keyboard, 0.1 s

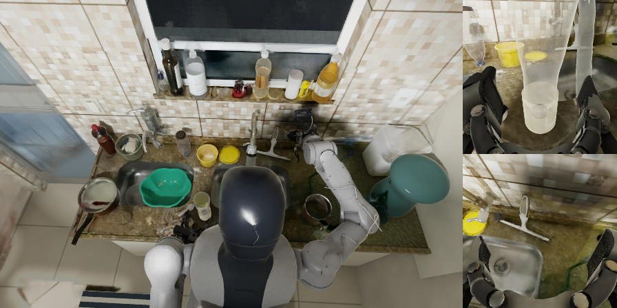R 289 951 688, -10 57 81, 99 -1 12, 121. L -149 1170 380, 38 -23 90, 92 -1 -39, 89. Camera 1286, 0 86 51, 100 0 0

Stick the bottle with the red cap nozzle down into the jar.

L> a1 r1 s3 z2
